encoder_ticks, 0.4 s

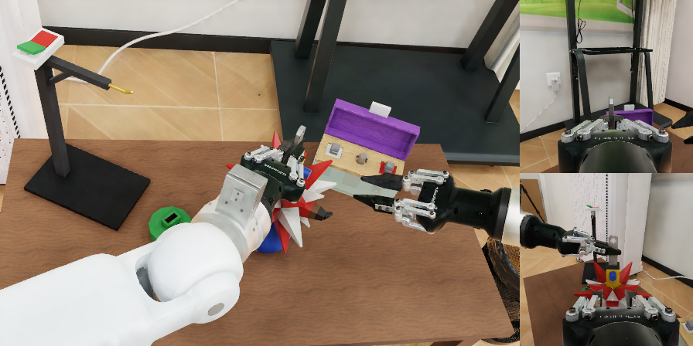R joints -26 10 -39 119 62 1 -16, 431 -114 514, 50 78 -37, 84 -54 -1, 34. L joints 32 -40 37 -122 -55 10 -32, 502 -24 533, 80 -56 -22, -57 -82 2, 7. Camera 3 199 1130, 58 -21 -79, -13 -98 16
1754,2160,1601,3397,2751,2054,1870,34,2415,1588,2468,657,1419,2160,1684,7

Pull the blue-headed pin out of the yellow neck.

1760,2185,1603,3405,2748,2028,1900,34,2416,1588,2471,658,1415,2166,1686,0
